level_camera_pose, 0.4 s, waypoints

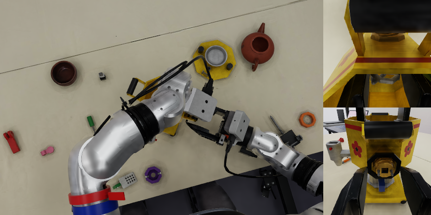R 73 740 142, -93 0 37, 37 1 93, 38. L 20 733 164, 0 100 0, -35 0 -94, 33. Camera 833, 0 98 21, 100 0 0
R518685286407500537537501593038 L505683291500600500465500406033

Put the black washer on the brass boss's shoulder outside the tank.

R517685286407500537537500593000 L505683291500600500465500406000
